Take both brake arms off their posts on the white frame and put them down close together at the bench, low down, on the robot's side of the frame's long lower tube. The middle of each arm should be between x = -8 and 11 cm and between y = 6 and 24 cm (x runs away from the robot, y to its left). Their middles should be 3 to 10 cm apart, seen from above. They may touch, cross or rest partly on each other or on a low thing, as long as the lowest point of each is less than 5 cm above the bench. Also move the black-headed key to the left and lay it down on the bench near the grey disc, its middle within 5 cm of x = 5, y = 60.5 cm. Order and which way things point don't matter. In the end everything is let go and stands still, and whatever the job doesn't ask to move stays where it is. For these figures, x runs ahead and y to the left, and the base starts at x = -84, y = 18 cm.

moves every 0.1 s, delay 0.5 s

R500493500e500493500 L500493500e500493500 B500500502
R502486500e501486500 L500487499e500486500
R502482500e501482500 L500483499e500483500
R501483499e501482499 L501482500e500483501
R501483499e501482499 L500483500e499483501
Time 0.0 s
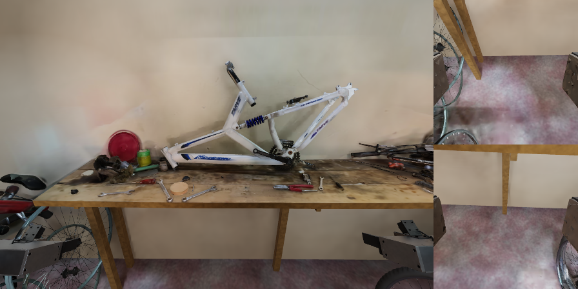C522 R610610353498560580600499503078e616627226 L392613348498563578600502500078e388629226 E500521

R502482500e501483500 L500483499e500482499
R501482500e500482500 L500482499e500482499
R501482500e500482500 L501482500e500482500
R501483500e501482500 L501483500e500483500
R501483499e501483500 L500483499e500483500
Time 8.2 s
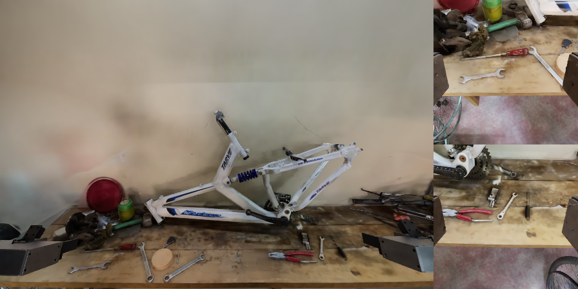C522 R606608349500560580600500501078e609626222 L387611349500563578600502498078e381628227 E500521

B518496498
B518496498
B519496499
B519496499
B519496499
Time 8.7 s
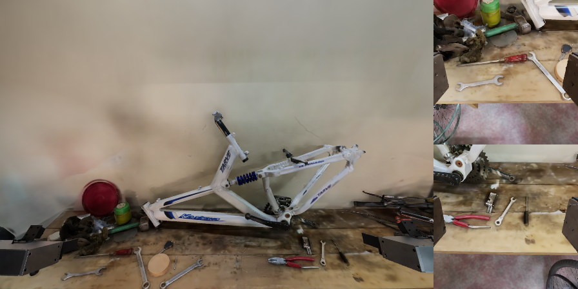C521 R610607346500560580600500501078e613625219 L391610347500563578600502498078e385627224 E500521

B519496499
B519496499
B519496499
B519496499
B519496499
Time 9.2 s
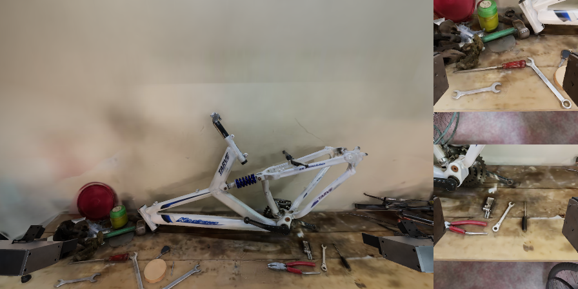C522 R611607347499560580600500501078e614624220 L392610346500563578600502498078e386627224 E500521

B519496499
B519496499
B519496498
B519496498
B519496499
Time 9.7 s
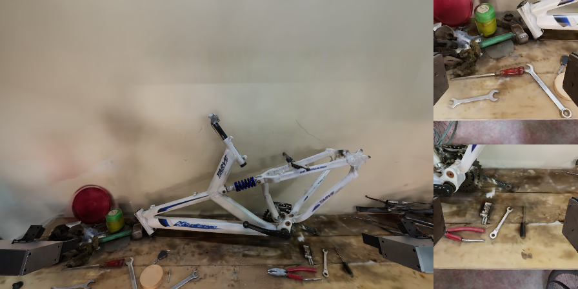C521 R609611346499560580600500501078e612628219 L390613346500563578600502498078e384630223 E500521

B514497499
B509498500
hold
hold
hold
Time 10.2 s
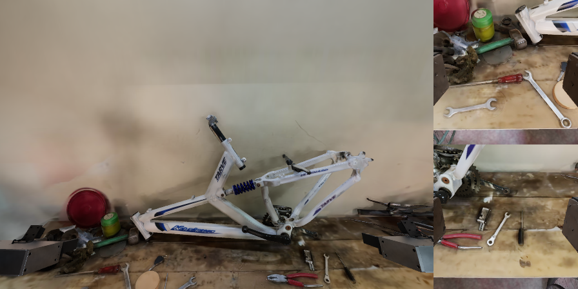C521 R611606348499560580600500501078e615623221 L393609348500563578600502498078e387625225 E500521

E500574
E500573
E500527
hold
hold
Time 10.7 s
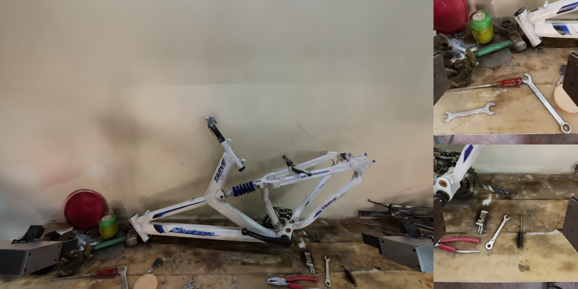C522 R609608346499560580600500501078e612626219 L391611345500563578600502499078e385628223 E500524

R497495502 L503504503498500500500
R493491504499500499500 L507507506496501500500
R486482508497499498500 L514513511493502501500
R480475512497499497500 L519519516490502501500
R472464518497498496500 L526526523487504501500
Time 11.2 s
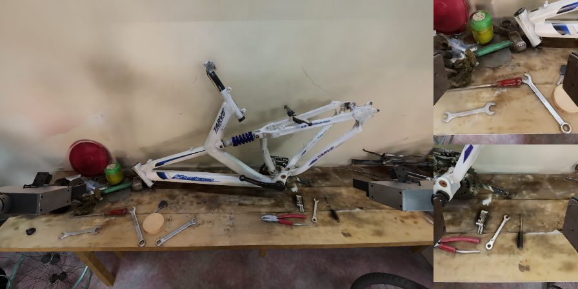C536 R612600347499560580600500501078e617619225 L394603346500563578600502499078e388621226 E500535

R466458520495498496500 L532530526484505502500
R463453522496498496500 L535532528483504502500
R464454521496498495500 L534532530483504502500
R464455523495498495500 L535533529482505501500
R463454526496498496500 L535534529481504501500
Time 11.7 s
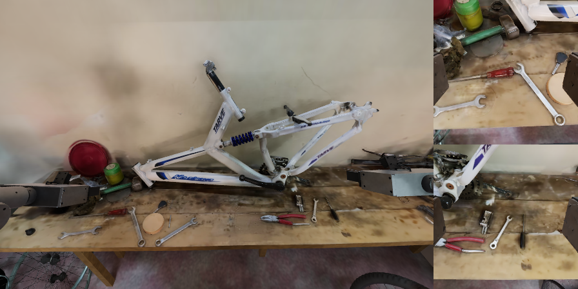C536 R604591350501566576600495503078e619620258 L403614352502575566600502494078e387624244 E500535

R466462531495498496500 L534533529483504502500
R467466536494498495500 L535533529484504502500
R472473541493499495500 L533534527485503501500
R476480545493498495500 L531534526486503501500
R483488540494498495500 L525530521492502500500
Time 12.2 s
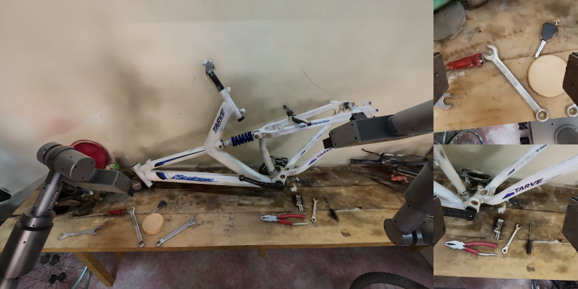C536 R584569363505573568599487507078e610600316 L419633366502594535599503486078e394623276 E500535

R489494534496499496500 L521524518
R494498524498500498500 L514517511
R497500515498500499500 L508512506
R499499507 L504506503
R499499501
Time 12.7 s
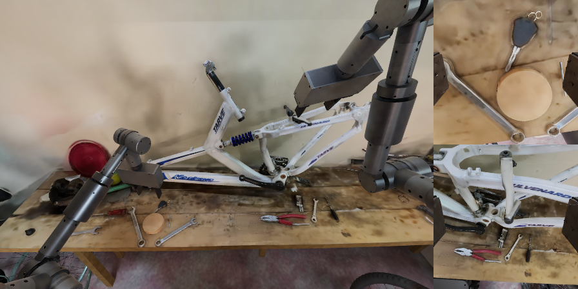C536 R570557384510580559597479512078e599580333 L436652380502599511598500480078e403616296 E500535

R499500500
hold
hold
R502506503500499500491 L500506500501501501473
R503513507500499500491 L500513500501501501473
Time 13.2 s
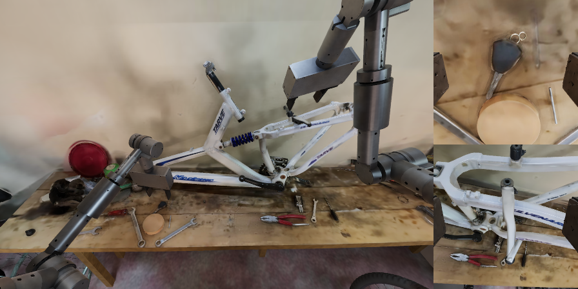C536 R569558391512582556596477513078e597577335 L440659383503599510598499480078e406615298 E500535

R506522511500499501479 L499520499500501500491
R508529514499499501481 L499523499
R508529513499499500479 L500521499
R507526512500498500483 L500518499
R505520508500499500493 L500514499
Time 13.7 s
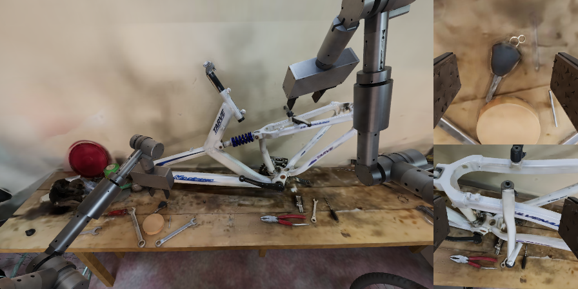C536 R570560393512582557596477514071e598580334 L440662384502599511598500480054e405616297 E500535

R504514505 L500512499
R503511504 L500509500
R502512503 L500507500
R501507502499500500463 L500504500500501500476
R500502500499500500463 L500501500500501500477
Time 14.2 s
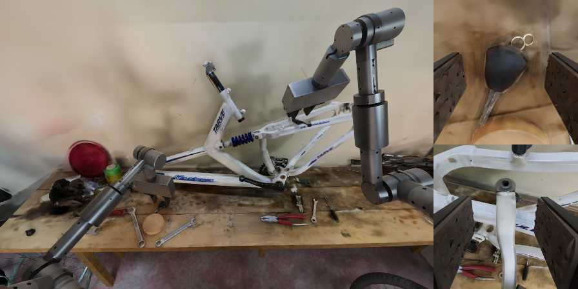C536 R574574399510582556596477516038e602588328 L440672383502599511598500479053e405617294 E500535

R500499500500500500483 L499500500500500500493
R500499500500500500486 L499500500500500500495
R500500500500500500486 L500500500500500500495
R500500501500500500486 L500500500500500500495
L500500500500500500505
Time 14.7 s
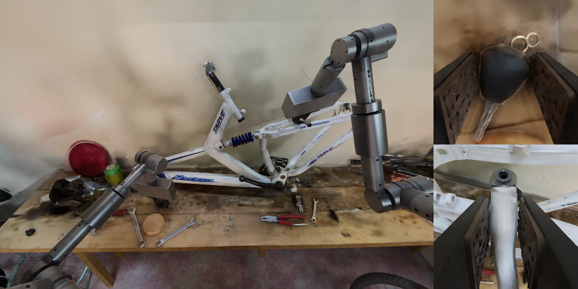C536 R574578401510582556596478516015e603591326 L440675383502599511598500478035e405618293 E500535

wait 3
R499494501 L500496502
R497489502 L501493505
R497487504 L501486504
R496485505 L501480501
R496483505 L501479501
R496486504 L500479501
R497487503 L500484501
R497488503 L500489501
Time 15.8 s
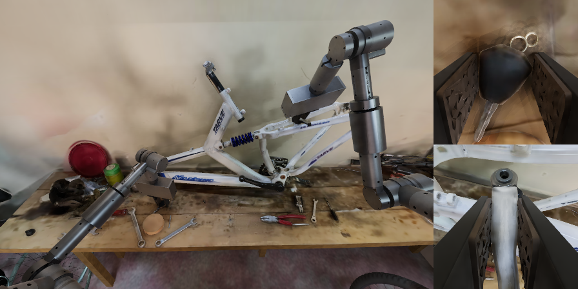C536 R574576401510583555596478516015e602589328 L441673384502599511597500478035e405617295 E500535

R498493502 L500494500
R500498500 L500498500
hold
hold
R499499493501499501490 L499498500
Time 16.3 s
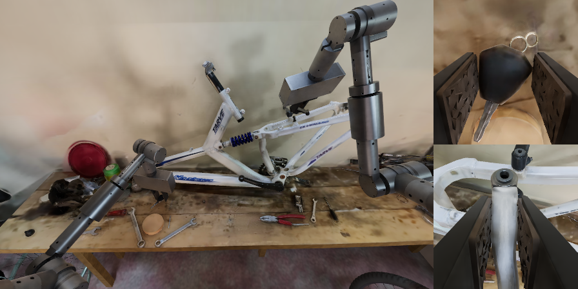C536 R571568404509582556596478517015e600584331 L441664384502599511597500478035e406616297 E500535

R499498486 L498497500
R499498474501498502490 L495495500500502500500
R498497463502497503490 L494494499
R497500451502496504490 L492493499500502500500
R496503444503496505490 L490493499500503500500
R493517446504495505490 L487493500500503500500
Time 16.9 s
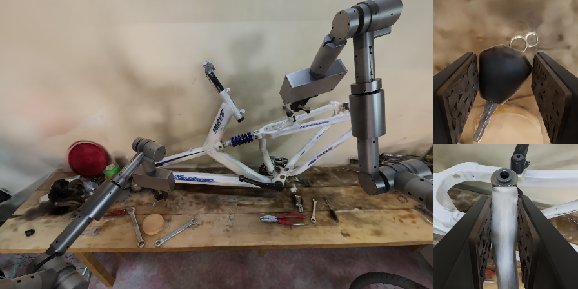C536 R571567401509582557596478517015e600584331 L441663384502599511597500478035e405616297 E500535

R491532451503494505490 L486492499500503500500
R490545464503494506490 L483492499500503500500
R489555477503495506490 L481493499500504500500
R490561485502496505490 L478493498500504500500
R491564490501496504490 L476494498499504500500
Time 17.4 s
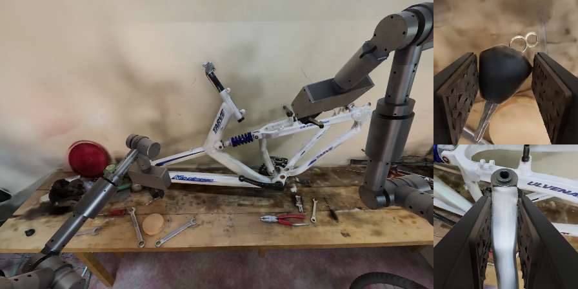C536 R569568375498579562596485523015e601595321 L436659384503599511596500473035e402615298 E500535

R490562493501496504490 L475496498499503501500
R490563492501496504490 L475496498500503501500
R486562493502496504490 L475497498500504500500
R482561493502496504490 L474498498500503500500
R475557494502495504490 L474499498500503500500
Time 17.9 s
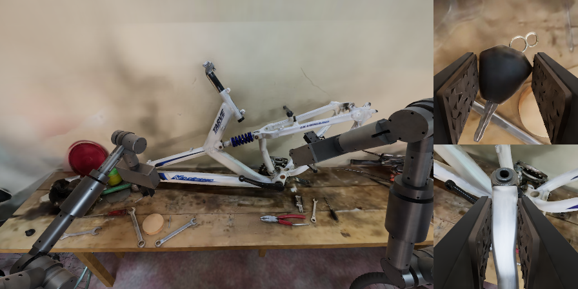C536 R563597364484574566594492532015e608618287 L426655383504599510594500466035e396615297 E500535

R469553495502495505490 L475500498500504500500
R461546497501497503490 L475501498500503500500
R455540499 L475501498500503500500
R447528501 L475502498500504500500
R443520503 L475503498500504500500
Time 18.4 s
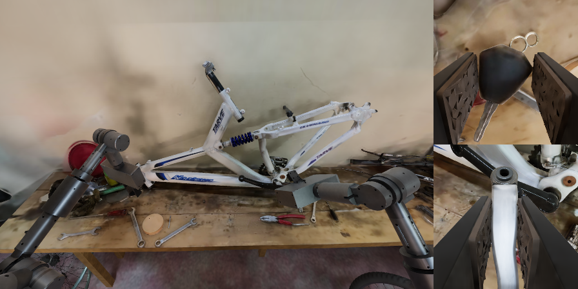C536 R553629361472569567592499540014e616626251 L412654382504599510591500459035e388615296 E500535

R440514504 L475504498500503500500
R438510504 L476505498500503500500
R441513504 L478506498
R443516504 L480506499
R455521503 L483506499
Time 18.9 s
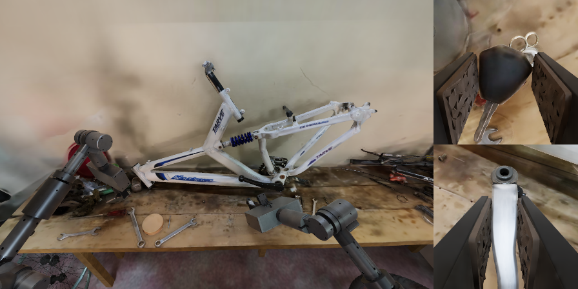C536 R528648361469568567591500542014e606626243 L399655381505599509588500452035e380615293 E500535

R467526501e491499515 L484506499
R479528500e502501515 L487506499
R488528501 L489505499
R494521500 L491504499
R497513500 L493504500
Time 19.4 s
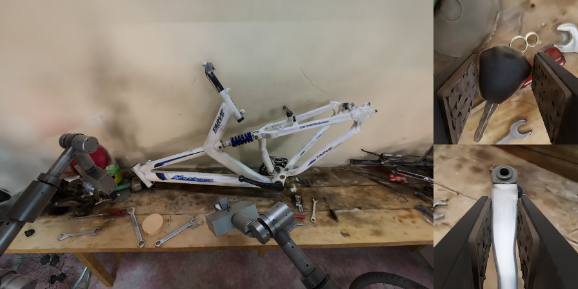C536 R498657362468567567591501542014e587626249 L388658381505599510587500450035e374614290 E500535

R499510500e508501509 L495503500
R499509500e510502510 L497502499
R500505501
hold
hold
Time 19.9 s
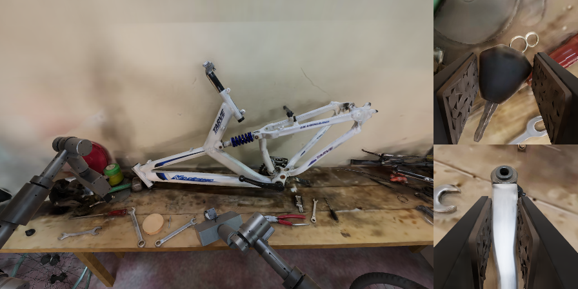C536 R492670363469568567591500542014e585626253 L382660380505599509587500450035e371614288 E500535

hold
R500499500500500500517 L497507501500503500500
R500499500500500500517 L495514502500506500500
R500500500500500500507 L494520501500506500500
L493523501500507500500
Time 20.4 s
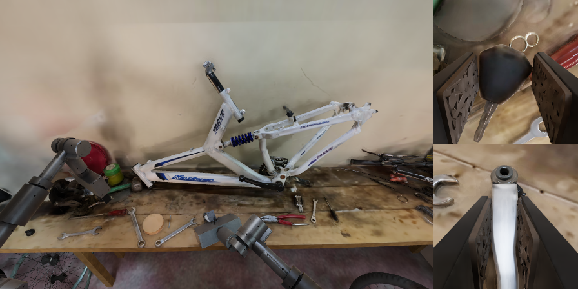C536 R492673362469568566591501542014e587626255 L382661380505599509587500450035e371614288 E500535

R501494499e507501507 L496520500499504500500
R502488498e507501507 L499515500
R504480498500501499500 L500511500
R505473496500502499500 L500509500
R512466495500503499500 L500505500
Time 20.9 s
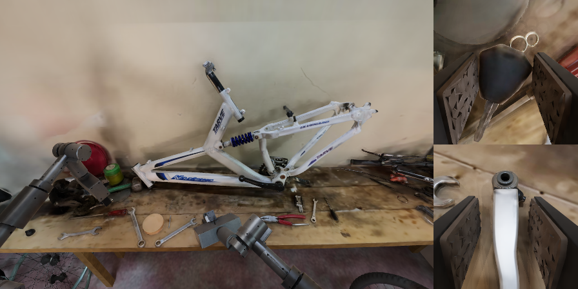C536 R491673362469568567591501542031e587626255 L379669381507599509581500442035e370614287 E500535

R520462494500504498500
R533467496500504498500e514502499 L500499500500500500514
R542475497499504498500e522502498 L500499500500500500510
R548483498500504498500
R551490498499503498500
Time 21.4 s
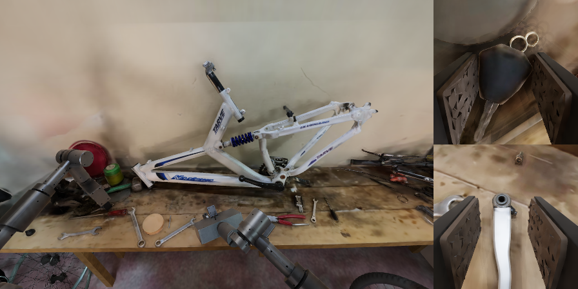C536 R494660361471568568592499540031e590626256 L378674381507599509581500442035e369614286 E500535

R551490499499503497505 L500492500
R551490499500504498505 L500484500
R549486499500504498500 L501471500
R548482499499504497500 L502460501
R544476500499504497500 L507455504501499500500
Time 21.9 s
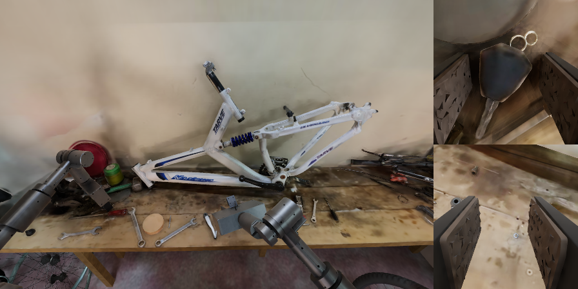C536 R516647359478569569594496534031e598627253 L378674381507599509581500442045e369614286 E500535

R541469502500504498500 L513453505502499499500
R536464503500504498506 L524451509504496494500
R532461503499504498506e490500515 L534451512506492491500
R526457503499504498500e483500524 L540454513506492491500
R522453504500504498500 L543455514507493490500
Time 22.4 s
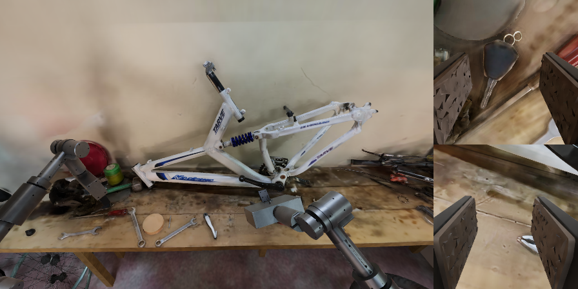C536 R542638359487571570596492527035e608627251 L380659381506599508581500442045e370612290 E500535

R516451505500503499500 L545456514507492490500
R513450505500503499500 L545456514506492490500
R510449505500504498505 L544456514506493490505
R509448506500504498505 L544455514507492491505
R508448509501503499500 L545455514507492491500
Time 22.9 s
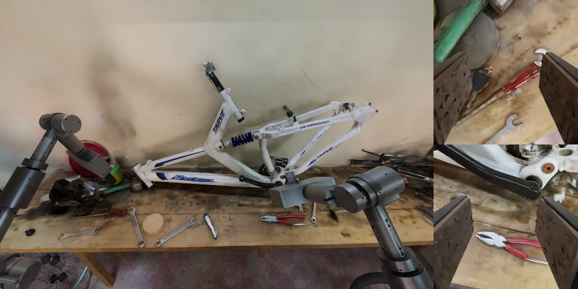C536 R559617361495572569597488520041e604626262 L397633387518596520588493452045e376610298 E500535

R508449512501503499500 L545456514507493490500
R509452519500504498505 L545456514506493490500
R509454525500504498505 L545455513506492491500
R509462533500505497500 L544454513507492491500
R508468540500505497500 L545455513507493490500
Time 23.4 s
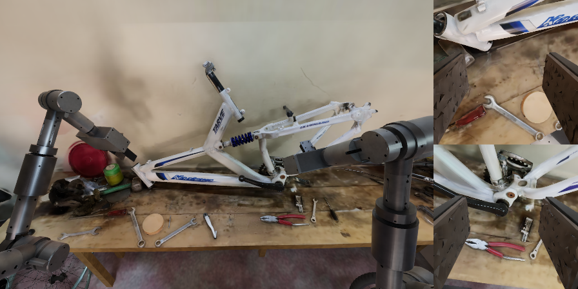C536 R565590363502573569598485514045e593618290 L421610395531588535592481466050e390608307 E500535

R506479545500504498505 L545456514506493491505
R505488548500504498505 L545457514506493492505
R504496549500504497500 L547458514507493491500
R503502550499504498500 L548459515506493491500
R502506550499503498500 L549462516506493491500
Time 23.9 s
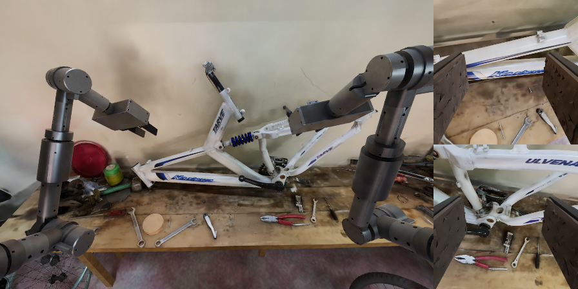C536 R570569379511573567598480506050e587601315 L444587402540577550592468477050e405603315 E500535

R502507550500503498500 L550463516507492490500
R502506545500503498505 L551468516507492490505
R502506540499503498505 L552470516507492491505
R501505532 L545477514506493492500
R501503525500502499500 L538482512505494493500
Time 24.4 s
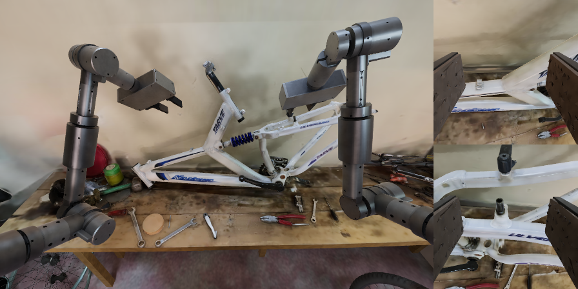C536 R572568406519573565597475499054e587592324 L469565411543563565588454486054e420596320 E500535

R501502516 L526489508503496495500
R500500508 L516494505502498498500e497495505
R500500504 L507497502e493497505
hold
hold
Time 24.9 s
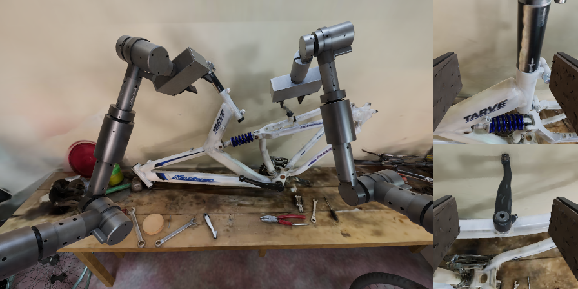C536 R573572426524573564596473494059e586586328 L494551420541548578581441493059e432590320 E500535

hold
R502507504500500500493 L501503506
R504514509500500500493 L501506512
R507521513500500500483 L502508515500500499491
R509526516500501500485 L503508517500500499491
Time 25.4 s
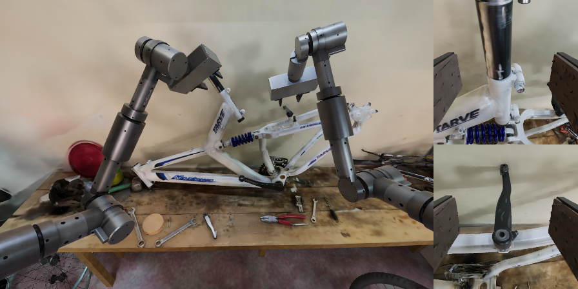C536 R573572428525573564596472494059e586585328 L499549420542545579579439493059e433589321 E500535

R507521512500501500493 L505508515e493496506
R505515507 L505508513e493496506
R504512505 L504505512
R503510504 L505505510
R502506502500500500463 L503502505500500500460
R501501501500500500463 L501500501500500500460
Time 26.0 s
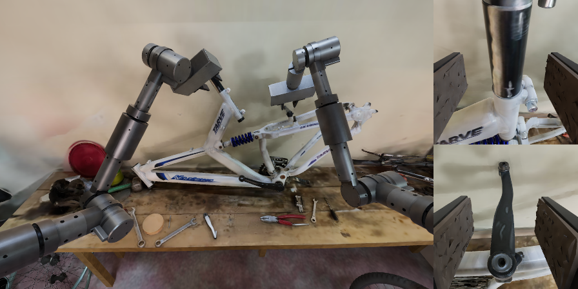C536 R576582434526573564596472493038e588588327 L500554428542545579579439493052e432589322 E500535

R501500500500500500483 L500499500500500500469
R500500500500500500486 L500500500500500500475
R500500500500500500486 L500500500500500500475
R500499500500500500486 L500499500500500500475
hold
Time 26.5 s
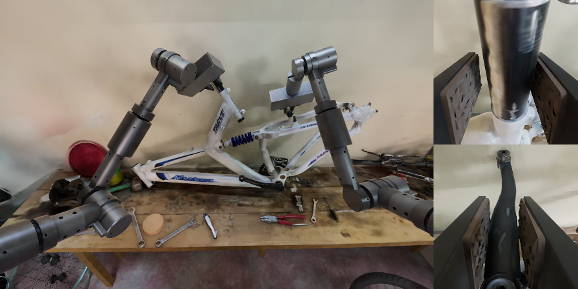C536 R577586436525572564596473493015e589590326 L503556432542545579579439493026e431587323 E500535

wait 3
R499495500 L499500499
R497489501 L499499497
R496486501 L500499497
R497486500 L500499497
R496485501 L500499497
R495483502 L500499498
R495482503
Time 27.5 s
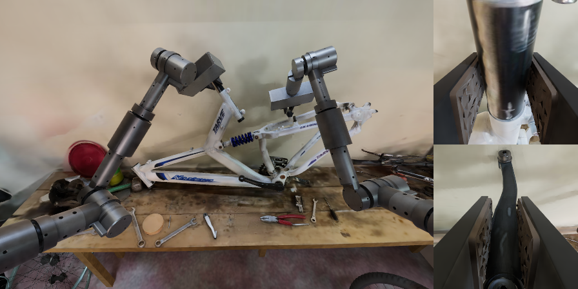C536 R577586436526573563596473493015e589589327 L503556432542545579579439493026e431587323 E500535

R496485501
R498492501 Le494499502
R499497501 Le494499502
hold
hold
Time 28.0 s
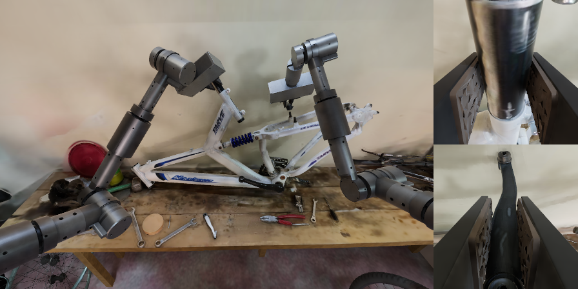C536 R575577436525573564596473493015e587584329 L503556430542545578579439493027e431588323 E500535

hold
R500497493500499500490 L500501503
R499494485500498501490 L501501507
R497490471500497502490 L501501509
R496486461501496502490 L500502508
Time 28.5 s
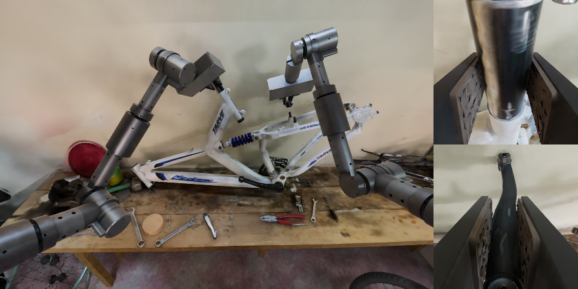C536 R574576436525573563596473493015e587583330 L502556430542545579579439493027e430587324 E500535

R495485453501495503490 L501501508
R494482447501495503490 L501501509
R494485445501494503490 L500501509
R495488444501494504490 L501502508
R496493440501494504490 L501501504
R496496438501494503490
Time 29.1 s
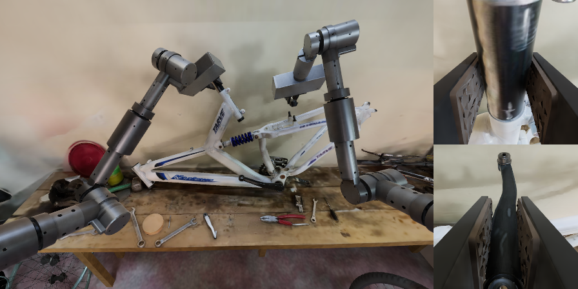C536 R573568420519572566597476499015e588588327 L503556434542545579579439493026e429586325 E500535

R494507439501493504490 L500500500500500501519
R494516440502492505490 L500500500500500501519
R492535452501492505490 L500500499500500500511
R490550464501492505490
R489560476500493504490
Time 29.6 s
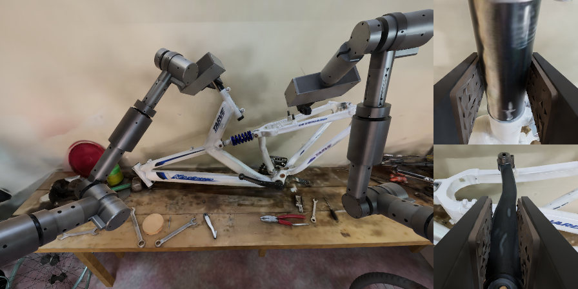C536 R571562388507572569598482509015e589596319 L503557438542545579578438493026e429585326 E500535

R489565485500494503490
R489566489500494503490 L496496493
R490568491499494504490e531521405 L493492486
R488567491500494504490 L487487478
R487566491500494503490 L481484471
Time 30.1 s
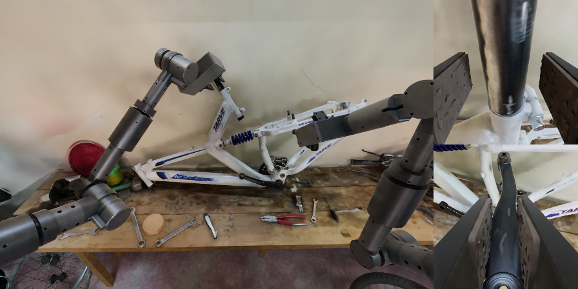C536 R566582366490569572597490523015e593614294 L503557438542545579579439493045e429585326 E500535

R482565491499494503490 L476485469500500500507
R477562492500494503490 L472488470500500500507
R469558492500495503490 L467490471500500500514
R462553492500495503490 L464492472500500500512
R451540495500497502490 L464494475500500500513
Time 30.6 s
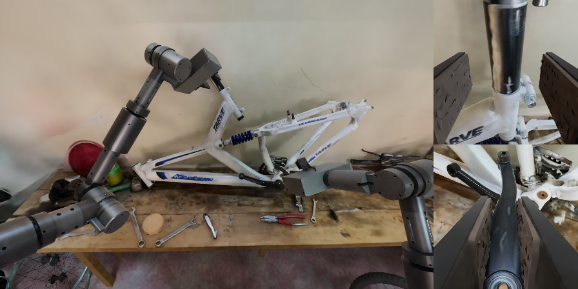C536 R559616362477566571594496534015e605626250 L498551429542545579579439493045e427587324 E500535

R445530496 L465495477500500500510
R439522497 L475497484500500500507
R438520497 L484498490
R449523498 L492499495
R461528499 L498500499
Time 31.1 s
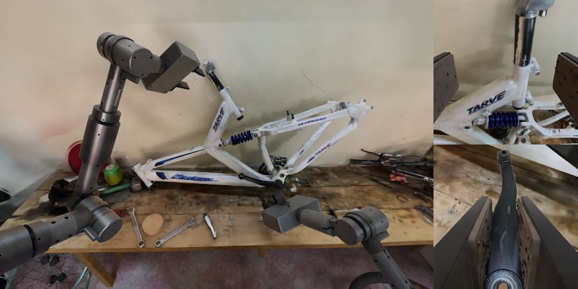C536 R541646358468565569591500542015e607623231 L480546413542545579579439493072e422592322 E500535

R475531499
R485533499e504503510
R491525499e509504511
R497516500
R499511500
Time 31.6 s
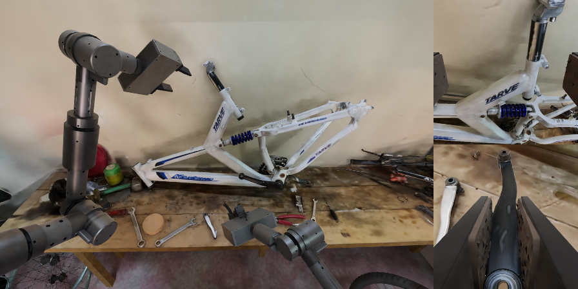C536 R512659357467565569591501542015e591624231 L472545408542545579579439493078e419595321 E500535

R499510500
R499505500e505502505
Re505502505
hold
hold
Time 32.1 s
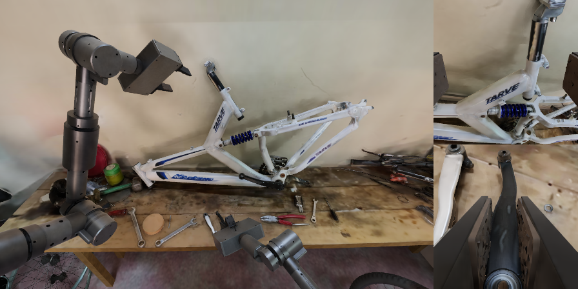C536 R508671357467565569591501542015e591624234 L472545408542545579579439493078e419595321 E500535

R500500499500500500516
R500500500500500500516
R500500500500500499508
hold
hold
